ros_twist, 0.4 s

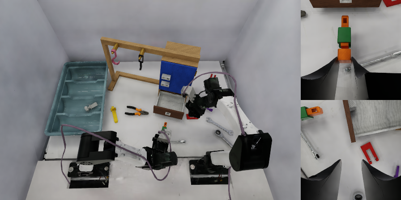R 255 -223 142, 24 53 -82, 89 -46 -3, 37. L 144 -70 60, 90 -26 -34, -28 -96 -2, 23. Camera -167 10 942, 53 -2 -85, -2 -100 1

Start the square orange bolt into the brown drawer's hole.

right_twist: {linear: {x: 0.012, y: -0.004, z: -0.027}, angular: {x: 0.00, y: -0.03, z: 0.18}}
right_gripper: {position: 0.037}
left_twist: {linear: {x: 0.000, y: 0.000, z: 0.000}, angular: {x: 0.00, y: 0.00, z: 0.00}}
left_gripper: {position: 0.000}
